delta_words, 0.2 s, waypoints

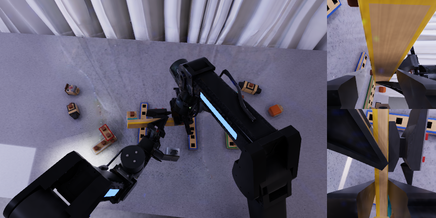R 29 606 232, -22 96 -17, -17 13 98, 15. L -13 596 223, 50 22 84, 18 -97 15, 53. Camera 709, -2 91 42, 100 2 0

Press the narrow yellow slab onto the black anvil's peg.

R right 7 down 2 away 3 tipaway 1 ccw 1 tipright 1 close 15 L tipaway 0 close 1
